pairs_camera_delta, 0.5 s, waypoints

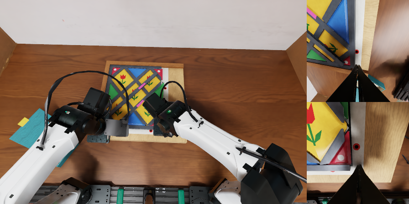R 52 111 680, 1 28 96, 100 3 -2, 0. L -177 104 636, 4 24 97, -3 97 -24, 0. Camera 751, 2 -43 -90

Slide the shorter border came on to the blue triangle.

R: position x=-21 y=-6 z=-2 rotation rx=+0.2 ry=-1.5 rz=+0.5 | L: position x=+0 y=+0 z=+0 rotation rx=-0.7 ry=-0.3 rz=-0.2
